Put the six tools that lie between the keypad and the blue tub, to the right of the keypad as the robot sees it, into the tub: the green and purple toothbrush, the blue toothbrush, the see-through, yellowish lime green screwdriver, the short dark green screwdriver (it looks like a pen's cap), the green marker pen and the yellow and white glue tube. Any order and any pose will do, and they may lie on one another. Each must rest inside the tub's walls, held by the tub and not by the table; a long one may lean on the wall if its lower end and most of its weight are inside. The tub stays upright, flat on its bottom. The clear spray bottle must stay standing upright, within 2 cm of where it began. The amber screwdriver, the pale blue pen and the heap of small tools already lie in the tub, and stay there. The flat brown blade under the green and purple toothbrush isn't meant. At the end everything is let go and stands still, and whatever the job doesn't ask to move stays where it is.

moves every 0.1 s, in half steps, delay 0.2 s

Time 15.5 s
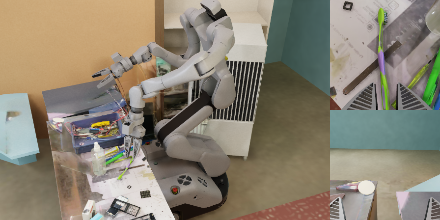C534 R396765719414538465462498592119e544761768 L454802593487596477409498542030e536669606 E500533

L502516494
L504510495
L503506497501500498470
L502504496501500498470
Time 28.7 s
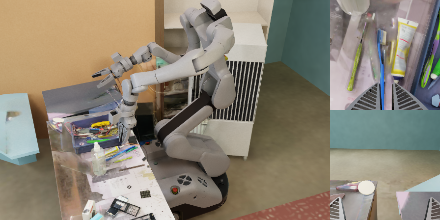C534 R396765719414538465462498592119e544761768 L444791613482598504442486580017e532666609 E500533

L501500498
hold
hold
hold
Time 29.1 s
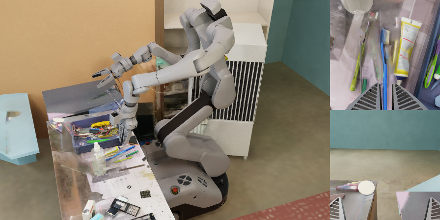C534 R396765719414538465462498592119e544761768 L444792612481598505442485580017e533667608 E500533

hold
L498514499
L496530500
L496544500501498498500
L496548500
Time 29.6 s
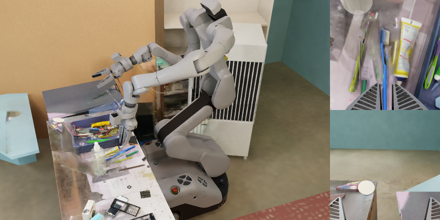C534 R396765719414538465462498592119e544761768 L444793612481598505442485580017e533668608 E500533

L496540500
L497530501
L497520501
L497514501
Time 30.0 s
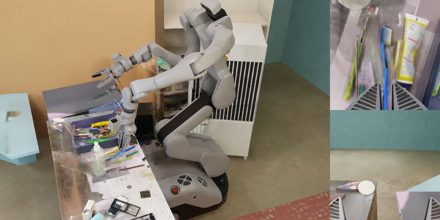C534 R396765719414538465462498592119e544761768 L443801612482598505441485579017e529672610 E500533

L498512499
L500510500e503514497
L500510500e503514497
L504514500
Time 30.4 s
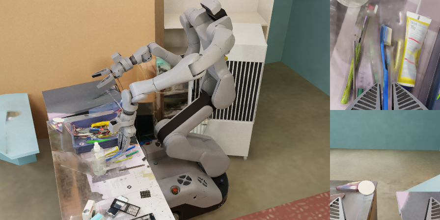C534 R396765719414538465462498592119e544761768 L442803612481598505441485579017e528674611 E500533

L503510499
L499506502
L498504504
L497504503
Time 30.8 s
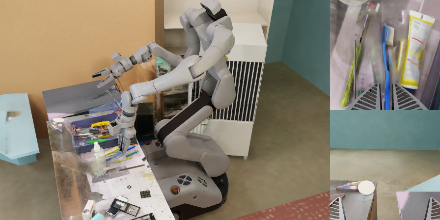C534 R396765719414538465462498592119e544761768 L442806612482598504441485579017e528676611 E500533

L497502501500500500484
L499500502500500500484
L498498504500500500494
L498498504500500500494
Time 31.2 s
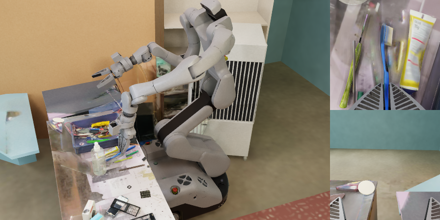C534 R396765719414538465462498592119e544761768 L442806612482598504441485579007e528676611 E500533

L499498502500500500494
L502482501
L506468502
L507434503496506498494
L510410506493514497494
L507404509489522495494
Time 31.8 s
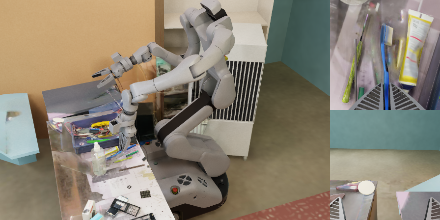C534 R396765719414538465462498592119e544761768 L443802612483598504441487580006e529673610 E500533

L506412511488524493494
L503448510493516495494
L500480506498506499494
L502498501
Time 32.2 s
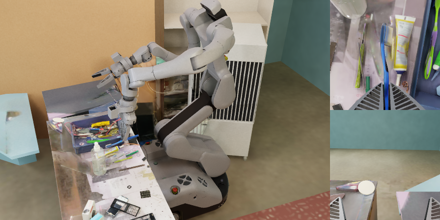C534 R396765719414538465462498592119e544761768 L445786615487599499453495588006e531665610 E500533

hold
hold
hold
L492476503497502501494
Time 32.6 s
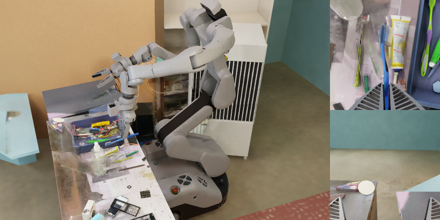C534 R396765719414538465462498592119e544761768 L446785615487599499454495589006e531663611 E500533

L485452509497506501494
L469416522498512504494
L459390527498516504494
L433394538496520505494e461442560
L415410550495522507494e439454581
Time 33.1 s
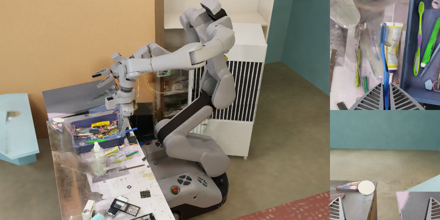C534 R396765719414538465462498592119e544761768 L443774617486599498458496591006e529659614 E500533

L404470560495520507494
L406528561496520505494
L444592546497516501494
L478626532500512500494
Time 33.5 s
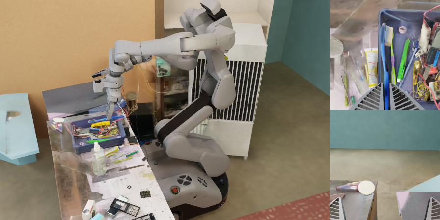C534 R396765719414538465462498592119e544761768 L426762625481598497471498596006e519654626 E500533

L496638516500508500494
L500634515502508501494
L502610512502508501494
L505588509
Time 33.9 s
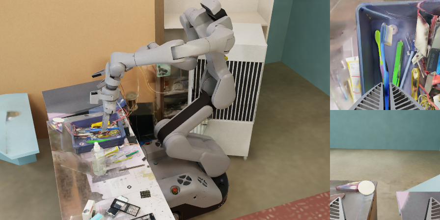C534 R396765719414538465462498592119e544761768 L420788630479598497479499598006e511667632 E500533

L502550505500502500514
L502524505500502500511
L499508502500500500509
L501506503
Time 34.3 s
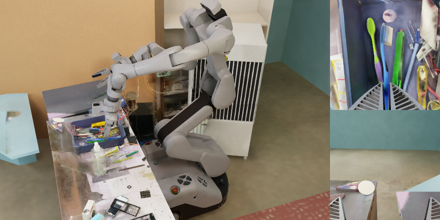C534 R396765719414538465462498592119e544761768 L420799630479598498482498598011e509674633 E500533

L501504503
L504504502
L504502502
hold
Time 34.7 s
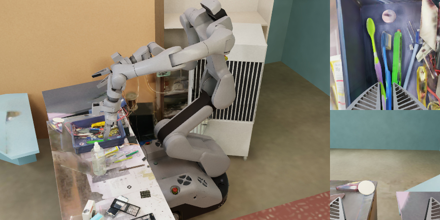C534 R396765719414538465462498592119e544761768 L420799631479598497482498598016e509674634 E500533

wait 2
L508484501501496498500
L516466502501494498500
L534440496501488498500
L551426491502482496500
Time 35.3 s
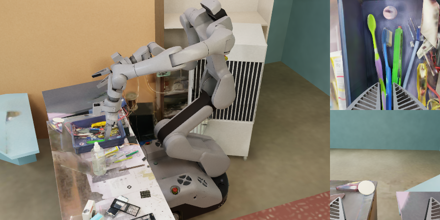C534 R396765719414538465462498592119e544761768 L422798631480598497480499598016e510673632 E500533

L573442474502480496500
L588464464501480498500
L593484447501478498506
L587490436503478499506
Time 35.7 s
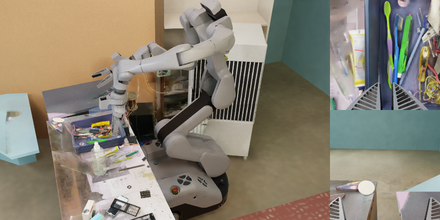C534 R396765719414538465462498592119e544761768 L435788629484599496468499595016e520665620 E500533

L578506435503478497506
L575520438503480497500
L561524456501484498500
L545522469501488498500e527492487
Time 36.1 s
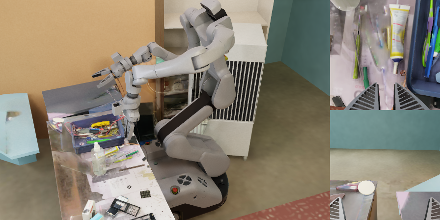C534 R396765719414538465462498592119e544761768 L452789617488599496455498589022e534663608 E500533

L519510484e509488499
L493490497
L490490503
L494494504
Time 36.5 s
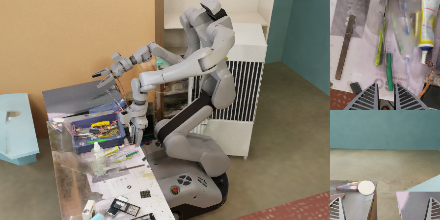C534 R396765719414538465462498592119e544761768 L461794611490599495448499586023e540663605 E500533

L494494504
L492494503
L495496502
L497498501
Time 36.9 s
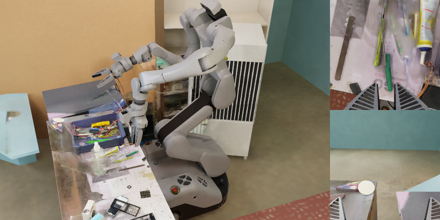C534 R396765719414538465462498592119e544761768 L460793611490599495448499586023e540663605 E500533

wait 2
L497514501499494502500
L495530502500486500500
L497546501501486498500
L496552498498490499500
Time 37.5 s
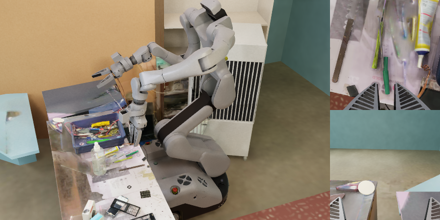C534 R396765719414538465462498592119e544761768 L459794612488599495446498584023e539664605 E500533

L498546499e475512514
L502540496e475508514
L496524494
L498520495
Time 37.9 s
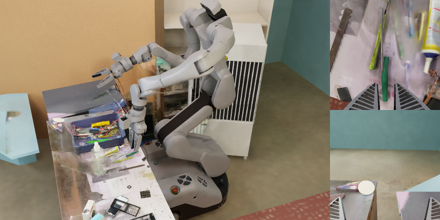C534 R396765719414538465462498592119e544761768 L458803612489599495441498580023e535667606 E500533

L504520495
L504516495
L504510495499502497477
L507508494499502497477
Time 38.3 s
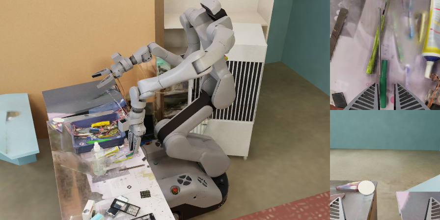C534 R396765719414538465462498592119e544761768 L456806612488599495441497580023e533668608 E500533

L508506497498500499493
L510502497499500497494
L510504497
L510504497
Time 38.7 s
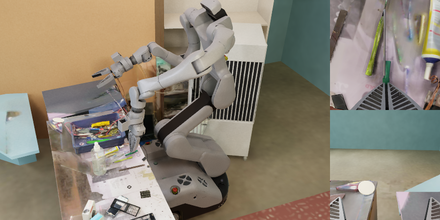C534 R396765719414538465462498592119e544761768 L456806612488599494441498580000e533668608 E500533

L510504497
L512488498
L513472501
L506440511500506500500
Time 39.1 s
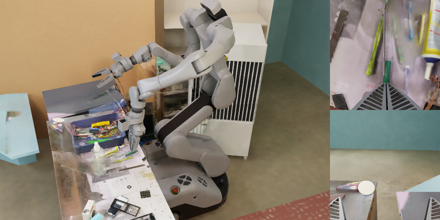C534 R396765719414538465462498592119e544761768 L456805612489599494441498580000e534667608 E500533

L501418520502510501500
L491414527503512503500
L484422528503514503500
L491456516502508501500e501470509
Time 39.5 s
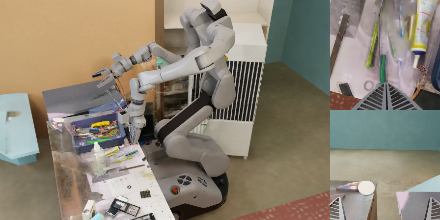C534 R396765719414538465462498592119e544761768 L457793615488599496444497583000e537662607 E500533

L499486502e497484507
hold
hold
L503504499
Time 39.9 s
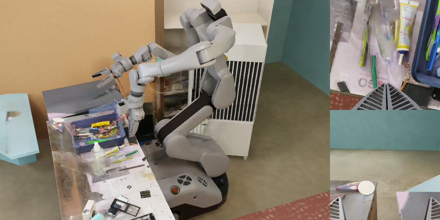C534 R396765719414538465462498592119e544761768 L455785618487599498448495585000e538657608 E500533

L503504499
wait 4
L508512490498496499514
L516522483496492498512
L518542477497490497522
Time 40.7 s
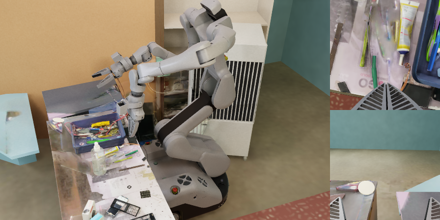C534 R396765719414538465462498592119e544761768 L456786617487599497447496585002e538657608 E500533

L515556474497490497514
L508556480496494498508
L499546491e477516510
L497526497e483506510
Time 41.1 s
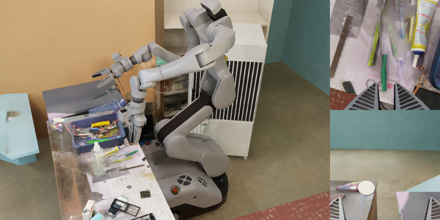C534 R396765719414538465462498592119e544761768 L458793614489599495442498582023e537660607 E500533

L495504496
L494498498
L496498498
L496498498
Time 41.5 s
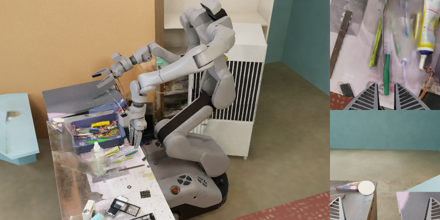C534 R396765719414538465462498592119e544761768 L458798613489599494442499581024e535662608 E500533

L496498498
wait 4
L498504499503500499500
L499508497503500497500
L502512501502500494500
L502512505504500495500
L503512503504500495500
